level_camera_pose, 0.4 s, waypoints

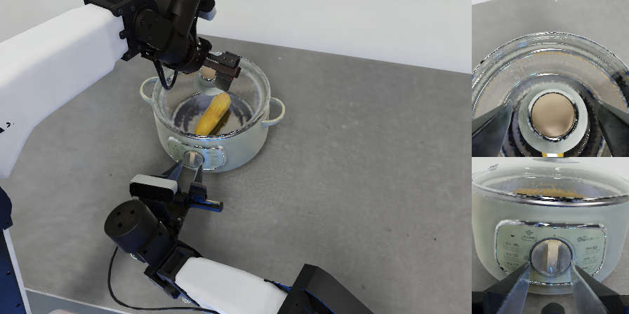R -88 521 325, 23 18 96, 97 -2 -23, 35. L -47 408 474, 31 77 55, 87 0 -49, 73. Camera 604, 0 83 56, 100 0 0
R478630331523518596597498477035 L488602368531577555587500451073

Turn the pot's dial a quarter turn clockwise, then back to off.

R478630332523518596597499477000 L487606367529581551587500451074
